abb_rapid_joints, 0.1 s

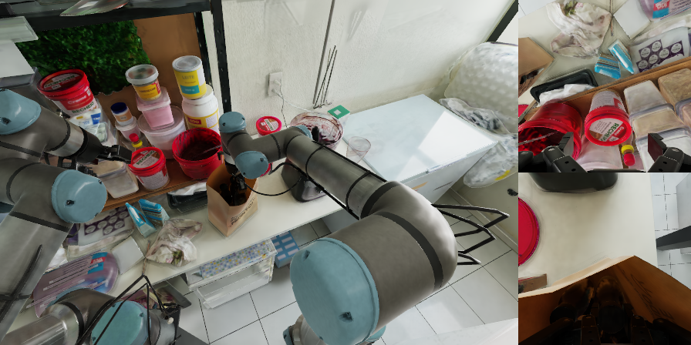R joints 112 -84 103 -109 -90 -83, 426 13 194, 0 -1 -100, -97 -26 0, 32. L joints 72 -126 112 -104 -82 -15, 381 359 410, 47 0 -88, 2 100 1, 87. Camera -102 -31 907, 65 -3 -76, -5 -100 0
T_ROB_R: MoveAbsJ [112.2,-84.2,103.0,-108.8,-90.3,-82.5], vmax, fine, tool0;
T_ROB_R: g_MoveTo 31.7;
T_ROB_L: MoveAbsJ [71.6,-125.7,112.3,-104.0,-81.8,-14.6], vmax, fine, tool0;
T_ROB_L: g_MoveTo 87.2;

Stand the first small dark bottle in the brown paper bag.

T_ROB_R: MoveAbsJ [112.3,-83.9,103.1,-109.3,-90.3,-82.6], vmax, fine, tool0;
T_ROB_R: g_MoveTo 0.0;
